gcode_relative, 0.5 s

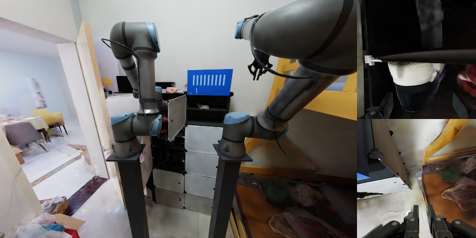R 224 -518 427, 31 -13 -94, -37 -93 0, 16. L 529 8 210, 80 -60 -4, 60 80 0, 87. Camera -562 6 387, 95 0 -30, 0 -100 0

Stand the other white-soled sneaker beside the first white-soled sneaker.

T1 G91 G1 X0.0 Y0.0 Z0.0 A0.0 B0.0 C0.0 S15.9
T2 G91 G1 X23.4 Y-14.5 Z-3.3 A-0.5 B-1.1 C0.5 S86.8
